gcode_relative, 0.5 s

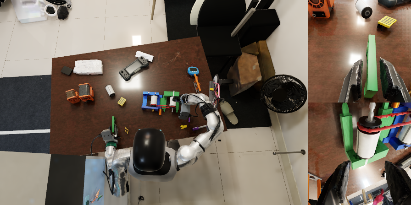R 335 -140 106, 28 34 -90, 9 92 37, 50. L 179 253 45, 95 7 -31, 8 -100 1, 27. Camera 1 -12 1078, 31 2 -95, 1 -100 -1

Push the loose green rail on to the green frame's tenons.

T1 G91 G1 X0.0 Y0.0 Z0.0 A0.0 B0.0 C0.0 S49.7
T2 G91 G1 X0.1 Y0.1 Z-0.3 A0.0 B0.1 C0.4 S0.0
